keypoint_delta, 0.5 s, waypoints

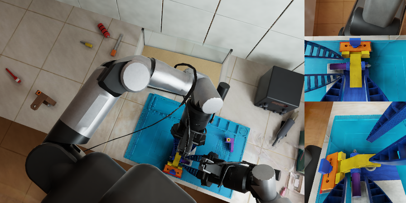R 131 1016 43, -79 54 28, 33 1 94, 26. L 107 973 85, -21 80 -57, -94 -1 33, 28. Camera 1055, 0 96 27, 100 0 0

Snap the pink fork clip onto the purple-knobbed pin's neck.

R571347478500500496503500504 L500500500504500499495500502
